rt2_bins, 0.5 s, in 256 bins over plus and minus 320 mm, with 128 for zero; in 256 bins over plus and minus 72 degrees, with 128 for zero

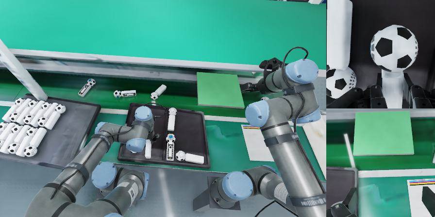R 382 -363 418, 48 1 -88, -1 -100 -1, 87. L 226 131 90, -1 -3 -100, 5 -100 3, 30. Camera -181 36 1039, 57 2 -82, 7 -100 2

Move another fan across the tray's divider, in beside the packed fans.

0 128 128 128 128 128 128 1 123 128 132 124 127 121 255
